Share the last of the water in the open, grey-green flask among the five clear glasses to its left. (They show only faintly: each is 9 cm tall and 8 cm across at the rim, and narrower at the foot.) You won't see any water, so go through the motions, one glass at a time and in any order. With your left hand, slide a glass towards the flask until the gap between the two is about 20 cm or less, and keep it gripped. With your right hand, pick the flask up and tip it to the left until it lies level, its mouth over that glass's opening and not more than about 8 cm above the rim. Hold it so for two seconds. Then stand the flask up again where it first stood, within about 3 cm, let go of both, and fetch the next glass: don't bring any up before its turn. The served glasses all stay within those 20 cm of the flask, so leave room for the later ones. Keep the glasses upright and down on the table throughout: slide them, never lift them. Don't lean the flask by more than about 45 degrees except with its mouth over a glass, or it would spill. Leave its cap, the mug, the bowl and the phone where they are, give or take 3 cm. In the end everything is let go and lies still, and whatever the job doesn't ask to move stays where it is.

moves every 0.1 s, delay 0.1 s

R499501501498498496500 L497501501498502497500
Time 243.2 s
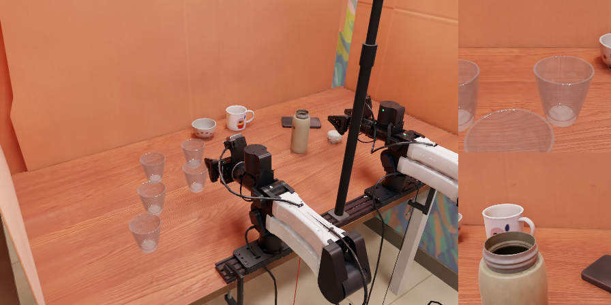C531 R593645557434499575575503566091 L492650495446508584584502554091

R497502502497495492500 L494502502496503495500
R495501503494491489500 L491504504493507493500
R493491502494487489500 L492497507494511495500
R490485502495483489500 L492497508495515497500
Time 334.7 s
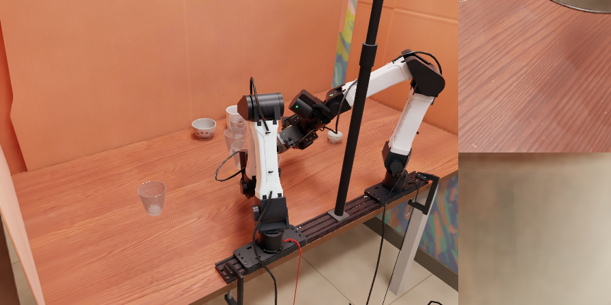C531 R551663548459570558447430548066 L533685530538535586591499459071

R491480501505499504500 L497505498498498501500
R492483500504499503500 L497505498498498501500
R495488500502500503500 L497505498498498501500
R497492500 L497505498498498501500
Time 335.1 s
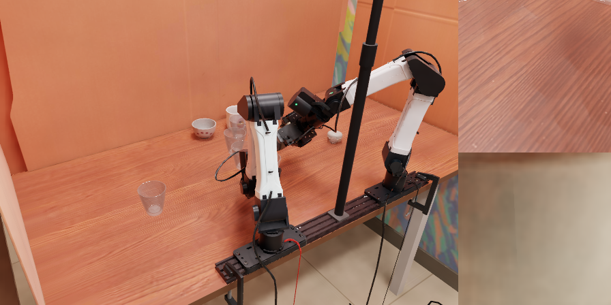C531 R549660548458568560448428545066 L533685530538535586591499459071

R500496500 L497505498498498501500
R500497499 L497505498498498501500
R500497499 L497505498498498501500
R500497499 L497505498498498501500
R500498500 L497505498498498501500
L497505498498498501500
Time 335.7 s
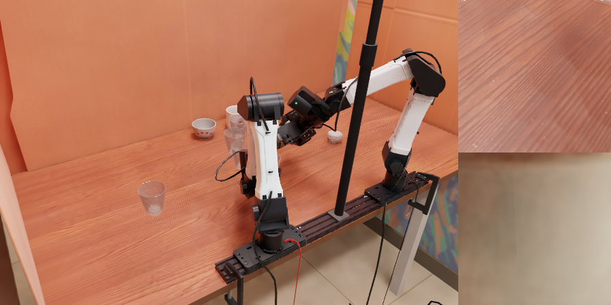C531 R548659548457567561449427544066 L533685530538535586591499460071

L497505498498498501500
L497505498498498501500
L497505498498498501500
L497505498498498501500
L497505498498498501500
L497505498498498501500
L497505498498498501500
L497505498498498501500
L497505498
L497505498
L497505498
L497505498
L497505498
L497505498
L497505498
R501502501497500502500 L497505498
R501504502495500505500 L497505498
R501509501490499510500 L497505498
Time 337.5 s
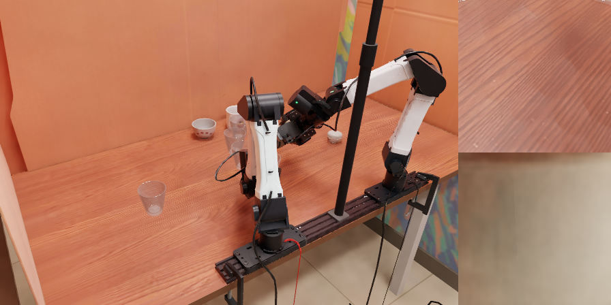C531 R548658548456566561449426544066 L533685530538535586592499460071

R506517503486500512500 L497505498
R509526500483499511500 L497505498
R507530495481498512500 L497505498
R504528490480498514500 L497505498
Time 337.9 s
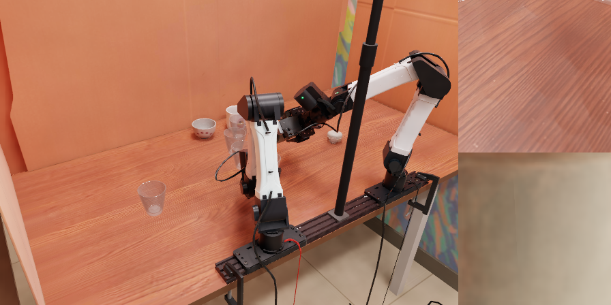C531 R547658550446563556463423551066 L533685530538535586592499460071

R503527487479498515500 L497505498
R501523485478498516500 L497505498
R500521484478498516500 L497505497
R499518483478499517500 L497505498
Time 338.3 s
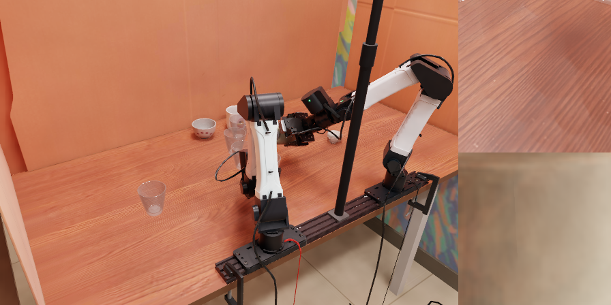C531 R547662550434559547478426564066 L533685530538535586592499460071

R499517483478499517500 L497505497
R501515487477500516500 L497505498
R502515491477500515500 L497505497
R506515498477500515500 L497505498
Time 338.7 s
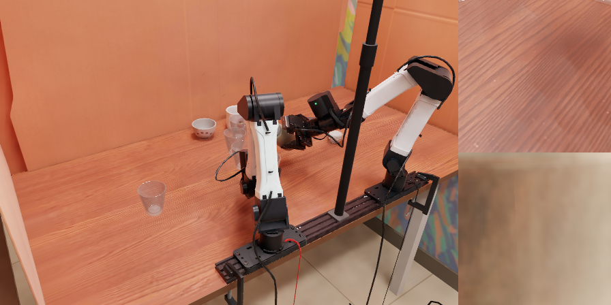C531 R545662547421548537497436577066 L533685530538535586592499460071

R509517502477500515500 L497505497
R514523509476500513500 L497505498
R516526512475499512500 L497505498
R518527515475498512500 L498505498
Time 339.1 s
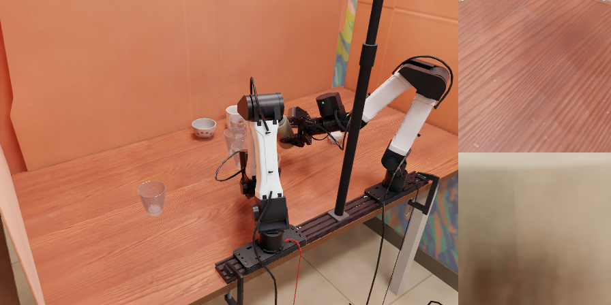C531 R546660553413534535515451586066 L533685530538535586592500460071

R519527515476497512500 L497505498
R521528515476496511500 L497505497
R522529514477496510500 L497505498
R523529514477495510500 L498505498
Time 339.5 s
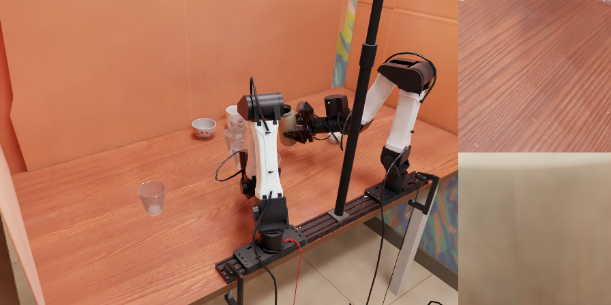C531 R551662564410524535526466591066 L533685530538535586592500460071

R522529512478495510500 L498505497
R515526502481494506500 L497505497
R512524500484494505500 L497505497
R510519502487495506500 L498505497
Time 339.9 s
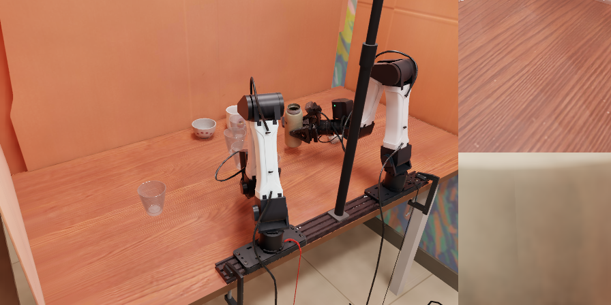C531 R558667573408519534532485594066 L533686530538535586592500460071

R512521506488497505500 L498505497
R508518503489497503500 L498505497
R505516500492496502500 L497505497
R504515500494496502500 L497505497
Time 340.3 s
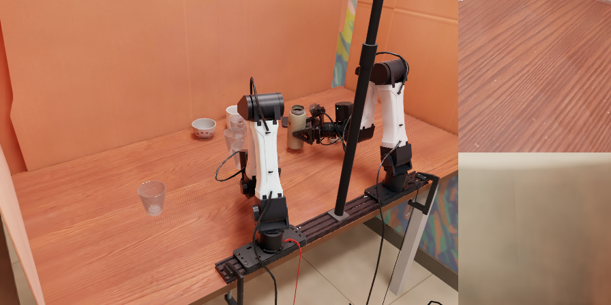C531 R562670576407516533533495594066 L533686530538535586592500460071

R505517500495497501500 L498505498
R506518499494497501500 L498505497
R505517499495497500500 L498505497
R504515498495497500500 L498505497
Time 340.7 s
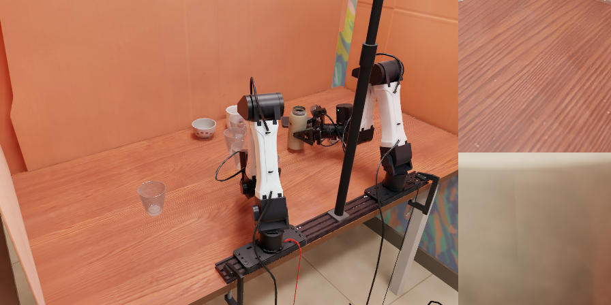C531 R563672578407514533533497594066 L533686530538535586592500460071

R502512496496497500500 L498505497
R502510495497497500500 L498505497
R502510495497497500500 L498505497
R502510495496497499500 L498505497
